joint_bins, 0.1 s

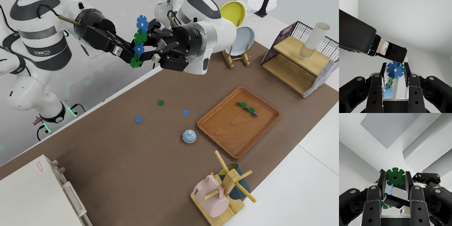R joints 40 -28 -13 -117 -103 154 -129, 560 -206 636, 100 5 5, 0 71 -70, 32. L joints -34 26 -14 -62 -110 131 -94, 568 -190 656, 4 -93 37, 95 -8 -31, 32. Camera 877 -376 957, -42 36 -83, 65 76 -1

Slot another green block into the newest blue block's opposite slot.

128 128 128 128 128 129 123 1 128 128 128 128 128 128 128 1
